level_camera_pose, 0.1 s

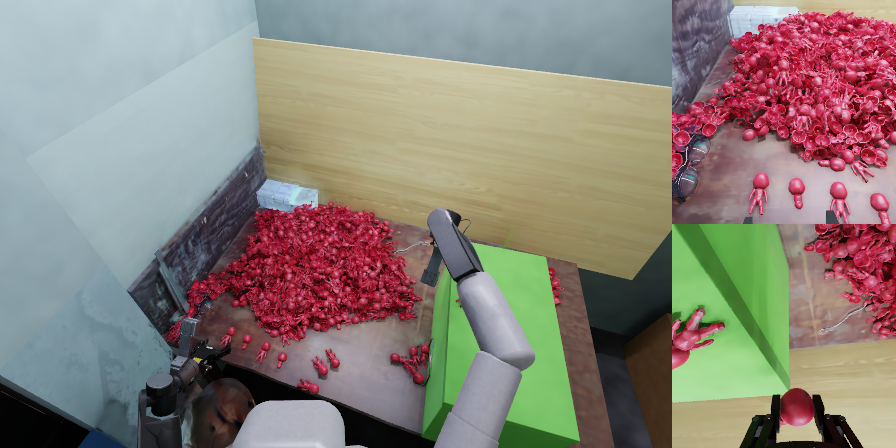R 354 845 722, 30 84 45, -85 2 53, 29. L -385 1059 503, 19 60 77, 97 -1 -23, 70. Camera 1235, 0 71 70, 100 0 0
R588711430530584545415502553029 L404765376519560577597499477070

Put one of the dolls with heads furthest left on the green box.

R594707433529584546414501552000
